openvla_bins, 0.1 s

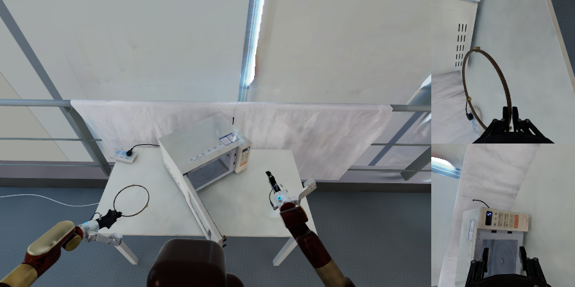R 258 165 1036, -9 -39 92, 37 84 40, 49. L -481 356 1083, 35 -5 94, -30 94 16, 7. Camera 1168, 2 -68 -74

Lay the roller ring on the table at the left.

128 128 128 128 128 128 180 122 140 140 128 127 127 0
